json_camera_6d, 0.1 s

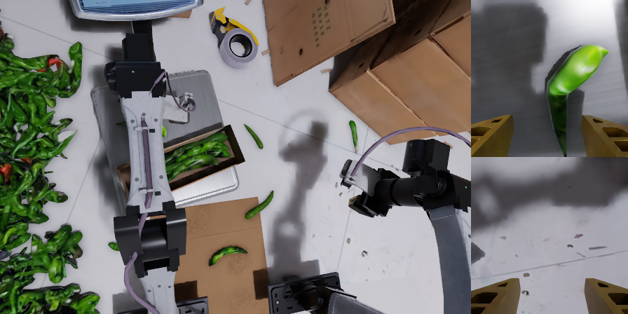R 303 87 718, -26 11 96, 48 -84 23, 45. L -216 -100 695, -26 9 96, 2 100 -9, 50. Camera 851, 25 -11 -96
{"right": {"position": [0.303, 0.087, 0.718], "rotation": [-0.837, -0.523, -0.161, 0.484, -0.845, 0.229], "gripper": 0.045}, "left": {"position": [-0.216, -0.100, 0.695], "rotation": [0.965, 0.001, 0.264, 0.024, 0.996, -0.091], "gripper": 0.050}}

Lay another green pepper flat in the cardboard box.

{"right": {"position": [0.303, 0.087, 0.718], "rotation": [-0.837, -0.523, -0.161, 0.484, -0.845, 0.228], "gripper": 0.045}, "left": {"position": [-0.221, -0.091, 0.720], "rotation": [0.965, 0.001, 0.261, 0.030, 0.993, -0.116], "gripper": 0.050}}
